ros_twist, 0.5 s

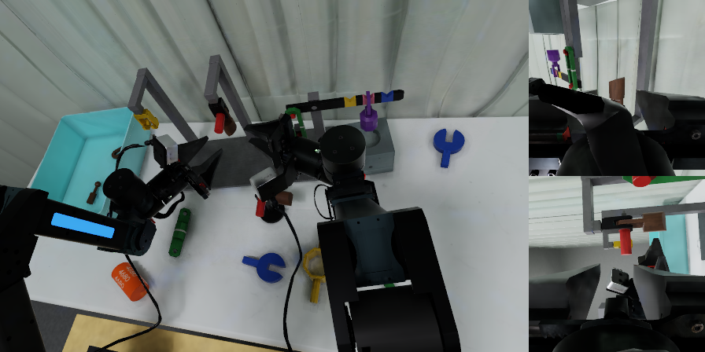R 502 33 225, 33 94 6, -6 8 -99, 34. L 516 151 160, 81 -58 -2, 58 81 0, 51. Camera 165 -189 705, 45 32 -84, 20 -95 -26

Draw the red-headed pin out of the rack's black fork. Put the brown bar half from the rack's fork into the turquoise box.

right_twist: {linear: {x: 0.016, y: 0.027, z: -0.001}, angular: {x: -0.08, y: -0.10, z: 0.11}}
right_gripper: {position: 0.034}
left_twist: {linear: {x: 0.000, y: -0.001, z: 0.000}, angular: {x: 0.00, y: 0.00, z: 0.00}}
left_gripper: {position: 0.052}
